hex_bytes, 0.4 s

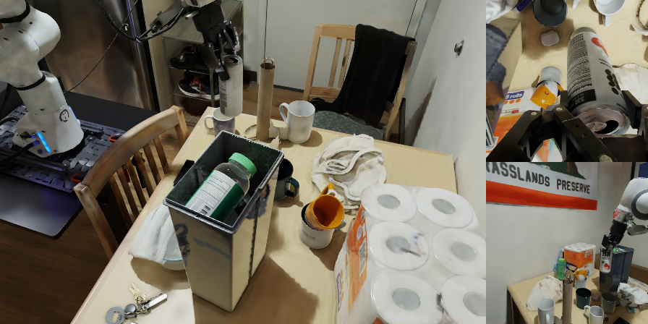R -28 487 806, 33 93 -14, 34 2 94, 58. Camera 891, 1 70 71, 100 -1 0

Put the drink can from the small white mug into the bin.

6385DD51283880F87F58C
